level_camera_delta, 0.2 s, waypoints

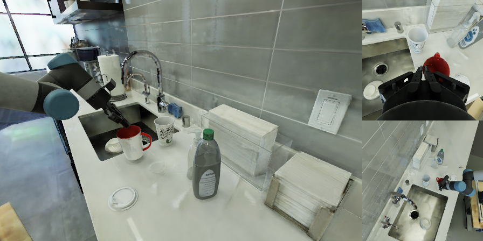R -227 316 612, 55 83 10, 31 -9 -95, 5. Camera 461, -1 45 89, 100 2 0

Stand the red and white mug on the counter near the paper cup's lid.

R521529453497509507495
